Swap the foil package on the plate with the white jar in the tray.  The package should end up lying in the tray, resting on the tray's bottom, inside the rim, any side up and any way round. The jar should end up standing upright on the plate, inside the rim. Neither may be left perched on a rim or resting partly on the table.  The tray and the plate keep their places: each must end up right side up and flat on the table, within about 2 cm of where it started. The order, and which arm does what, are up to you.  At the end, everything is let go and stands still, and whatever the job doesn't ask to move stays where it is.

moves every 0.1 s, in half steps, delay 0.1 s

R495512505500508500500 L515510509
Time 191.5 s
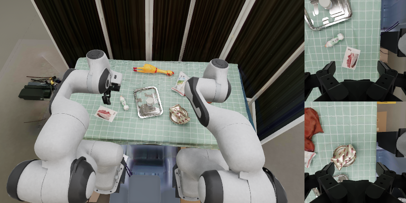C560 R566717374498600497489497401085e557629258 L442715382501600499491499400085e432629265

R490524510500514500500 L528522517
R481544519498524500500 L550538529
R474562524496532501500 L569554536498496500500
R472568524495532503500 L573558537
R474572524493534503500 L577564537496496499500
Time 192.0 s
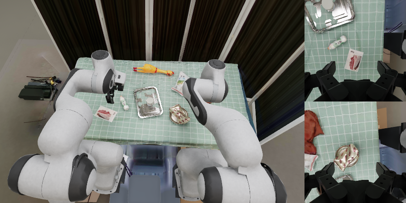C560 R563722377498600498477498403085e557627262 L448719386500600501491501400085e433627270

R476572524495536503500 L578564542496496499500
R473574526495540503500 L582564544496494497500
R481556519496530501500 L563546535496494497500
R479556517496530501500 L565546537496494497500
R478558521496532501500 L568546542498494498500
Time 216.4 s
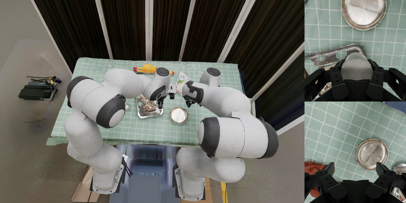C560 R573749389495600499405495470085e560621293 L517759396501600499498499400047e452627327

R569484463501496494500 L566504493
R572482462501498494500 L570506492
R574482458501498494500 L575506490
R585480456501496494500 L585506490
R568484461501496494500 L568506493
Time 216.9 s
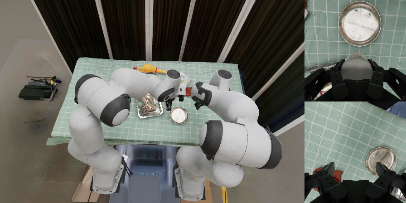C560 R587747384497600499405497470085e560621288 L531759393501600499498499400047e456629330

R565484462501498494500 L570516492
R563484462501498494500 L572528494
R565484462501496494500 L576534493
R561486464499496494500 L570556494
R552488468499496494500 L562574496
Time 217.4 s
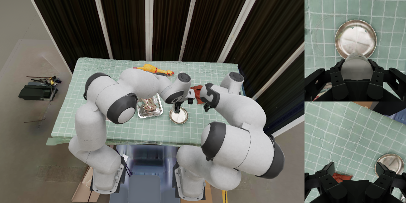C560 R599744380498600500405498470085e561621285 L544763389500600498498498400047e462634335

R537490476 L544568503
R521492481 L530578513
R513492486 L521584518
R508494487 L515580519507500497490
R508494489 L513572516507500497490
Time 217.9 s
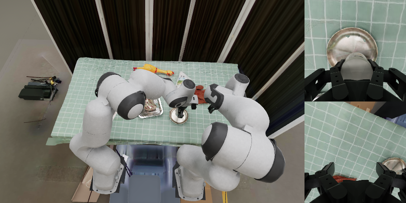C560 R602744378498600500405498470085e561621284 L548775388498600497498497400047e469640342

R508494489 L514554513507500497490
R508494489 L516536513507500497490
R506494489 L516520513507500495490
R503496492 L516510515507500495490
R501498494 L514506515507500495490
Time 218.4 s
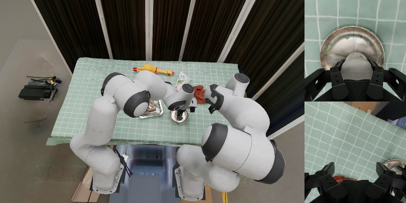C560 R603743377500600500405500468085e561622283 L548785388498600497499497400047e472645345

L512504512507502495490
L512504512505502495490
L510504510505502497490
L510502510505500497490
L510502510505500497490
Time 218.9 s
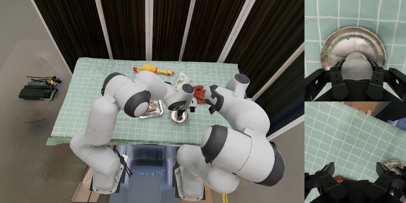C560 R603743376500600500405500468085e560622282 L548785388498600497498497400047e473646346

L509502510505500497534
L507502507503500496534
L504502503502500498534
L500500502500500500526
L498500500500500500517
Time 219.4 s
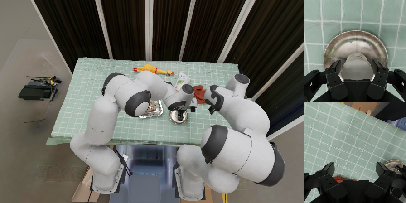C560 R603743376500600500405500468085e560622282 L550785389500600500498500400073e473646346

L498500500500500500508
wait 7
L498490500
L498478500
L498448498
L498422498
L497420495
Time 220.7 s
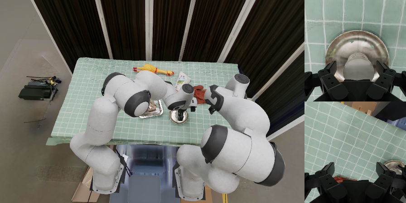C560 R603743376500600500405500468085e560622282 L550784390500600500498500400081e472645346

L494418489
L491424484
L487434480493502503500
L485442479493502503500
L485450479493502503500
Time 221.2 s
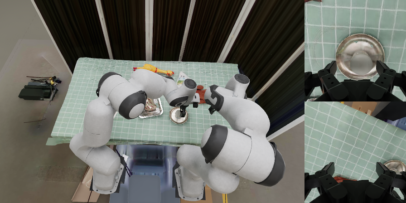C560 R603743376500600500405500468085e560622282 L551771392501600502499502400081e469640342

L485462479493502503500
L485466479493504503500
L486468477493504503500
L486468477493504503500
L486466477493504503500
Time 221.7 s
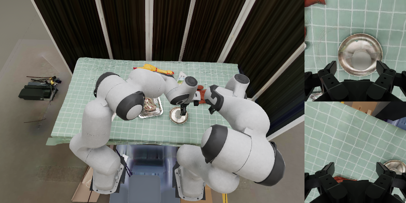C560 R603743376500600500405500468085e560622282 L551767392501600503499503400081e467638340

L486464477493502503500
L486470477493502503500
L485476479493504503500
L487482480493504503500
L488484478493504503500
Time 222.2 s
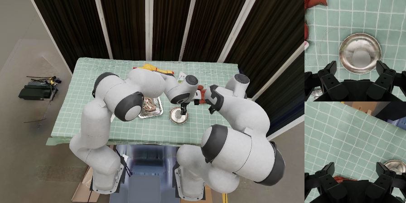C560 R603743377500600500405500468085e560622282 L551765392500600503499503400081e466637338

L488486478494502501500
L488486478494502501500
L489486482494502501500
L490488488
L493492493
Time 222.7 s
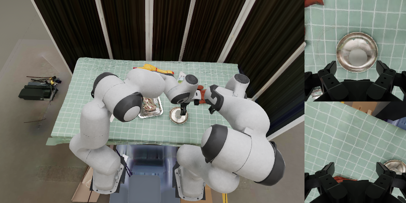C560 R603743377500600500405500468085e560622282 L550763390500600500498500400081e466636337

L496498497
hold
L500504500
L502504500
L504502503
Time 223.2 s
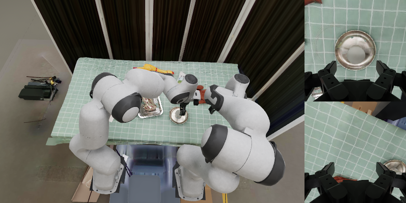C560 R603743377500600500405500468085e560622282 L549763389500600499498499400081e465635337

L504502503
L504502503
L504502503
L504502503
L504502503
L504502503
L504502503
L504502503
L504502503
L504502503
L504502503
L504502503
L504502503
L504502503
L504502503
L504502501
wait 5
